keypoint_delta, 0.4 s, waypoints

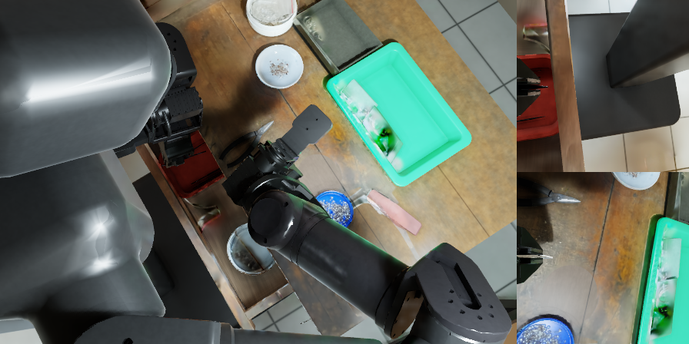R 49 883 234, 24 92 32, 69 7 -72, 2. L -188 1014 279, -18 96 -20, -43 10 90, 5. Camera 961, 0 97 24, 100 0 0

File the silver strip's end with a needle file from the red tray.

R503497488505491515504488528 L475463506509494462507489472
